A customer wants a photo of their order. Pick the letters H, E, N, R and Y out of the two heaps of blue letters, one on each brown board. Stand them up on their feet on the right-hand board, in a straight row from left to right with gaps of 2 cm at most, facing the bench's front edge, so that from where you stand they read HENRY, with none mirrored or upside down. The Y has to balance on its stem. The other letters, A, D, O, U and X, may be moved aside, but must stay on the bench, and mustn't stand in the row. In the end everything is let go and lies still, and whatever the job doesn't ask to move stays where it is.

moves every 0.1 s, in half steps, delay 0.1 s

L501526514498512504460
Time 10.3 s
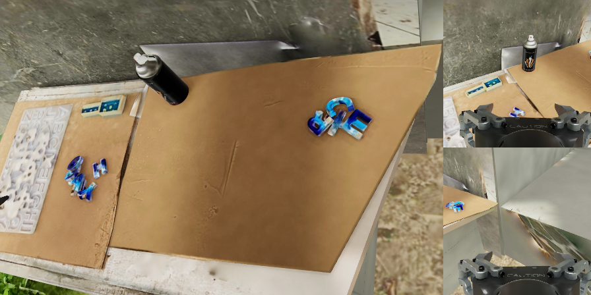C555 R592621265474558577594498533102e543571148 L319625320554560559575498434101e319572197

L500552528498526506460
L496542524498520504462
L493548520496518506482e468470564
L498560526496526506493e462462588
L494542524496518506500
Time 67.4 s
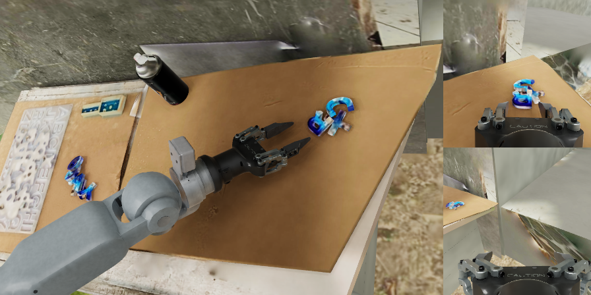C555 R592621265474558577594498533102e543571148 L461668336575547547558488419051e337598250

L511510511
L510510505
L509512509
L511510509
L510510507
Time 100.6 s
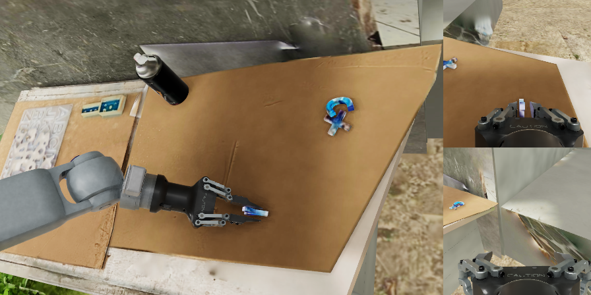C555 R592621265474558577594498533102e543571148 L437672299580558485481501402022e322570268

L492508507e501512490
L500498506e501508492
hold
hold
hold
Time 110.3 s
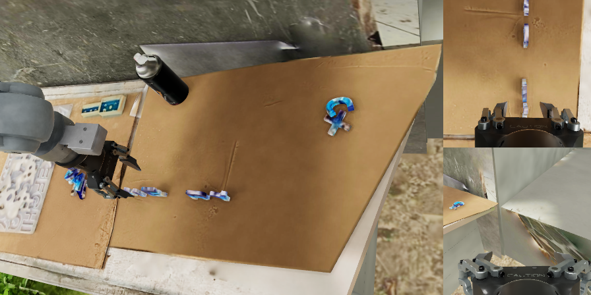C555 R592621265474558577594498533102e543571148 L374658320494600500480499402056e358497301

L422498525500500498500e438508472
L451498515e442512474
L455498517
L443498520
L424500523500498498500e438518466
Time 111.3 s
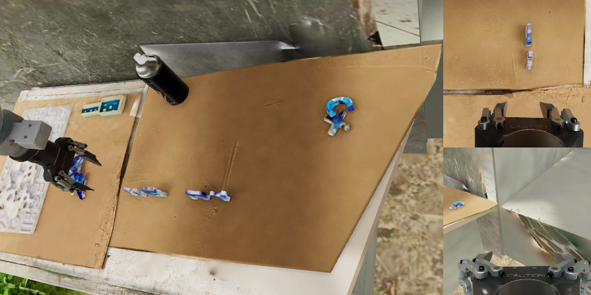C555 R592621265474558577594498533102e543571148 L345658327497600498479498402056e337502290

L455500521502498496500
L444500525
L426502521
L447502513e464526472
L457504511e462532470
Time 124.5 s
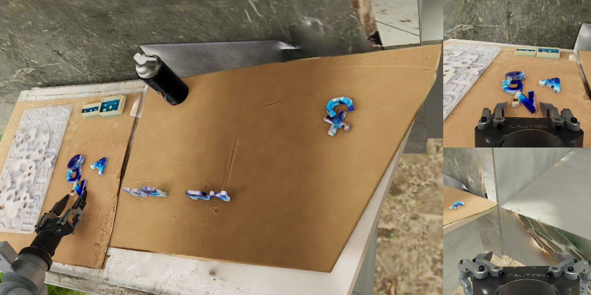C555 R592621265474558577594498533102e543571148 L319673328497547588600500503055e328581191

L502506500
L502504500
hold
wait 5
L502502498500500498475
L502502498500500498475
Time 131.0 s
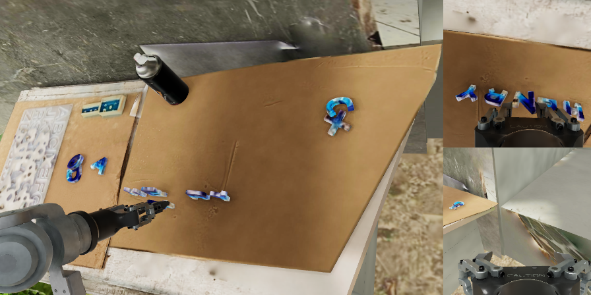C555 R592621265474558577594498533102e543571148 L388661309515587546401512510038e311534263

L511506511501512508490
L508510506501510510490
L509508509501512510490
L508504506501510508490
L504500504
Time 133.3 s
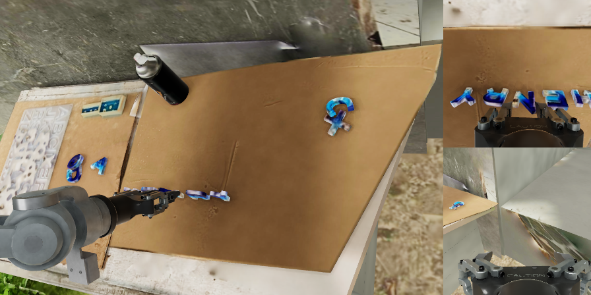C555 R592621265474558577594498533102e543571148 L391665316513588545402504520038e316537274

L498514500
L498510500
L498504500
hold
hold
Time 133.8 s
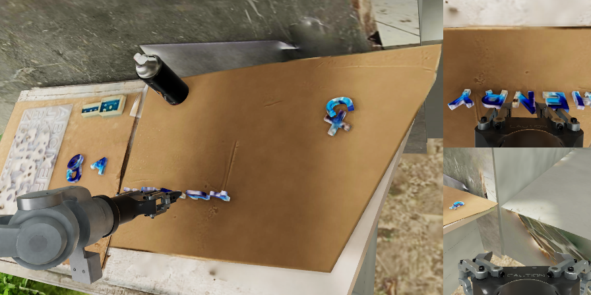C555 R592621265474558577594498533102e543571148 L391667316513588545402503520038e317537275

hold
L498502500500498500514
L500502500500498500511
L500502500500500500507
hold
hold
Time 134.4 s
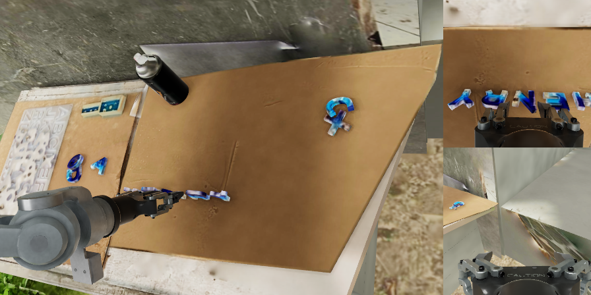C555 R592621265474558577594498533102e543571148 L391667316512588545402504520048e317537275

hold
L498484500
L498466500
L500434500
L502412498
L504404498
L506402500
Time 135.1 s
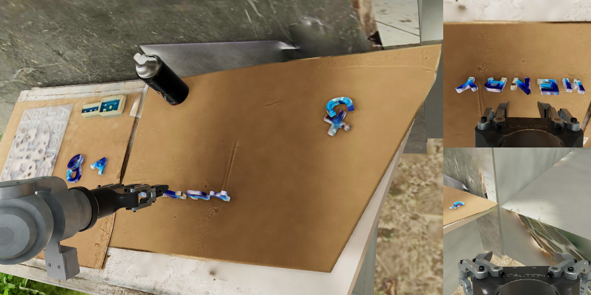C555 R592621265474558577594498533102e543571148 L389653316512589545402503520048e311533265

L506442500
L508480501
hold
hold
hold
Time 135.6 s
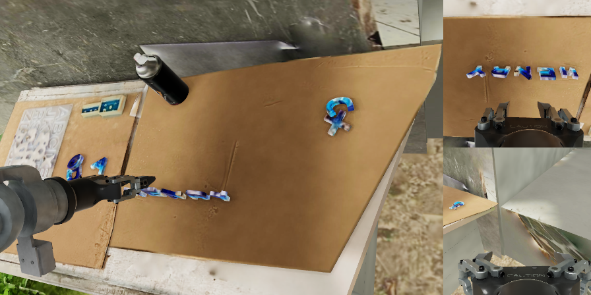C555 R592621265474558577594498533102e543571148 L390643316512588546402504520048e308532255

hold
hold
hold
hold
hold
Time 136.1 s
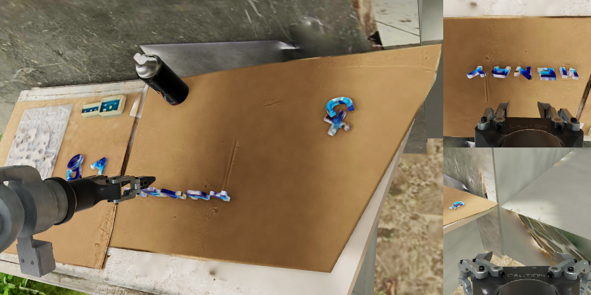C555 R592621265474558577594498533102e543571148 L390643316513588545402504520048e308532255

hold
hold
hold
hold
hold
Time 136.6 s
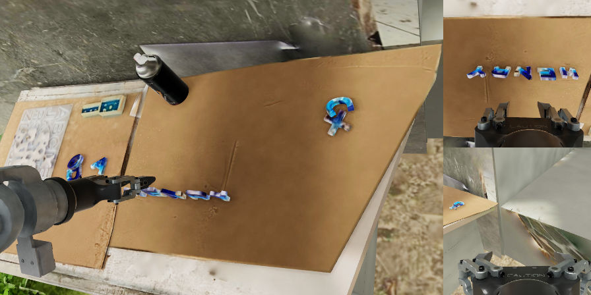C555 R592621265474558577594498533102e543571148 L390643316512588545402504520048e308532255

done
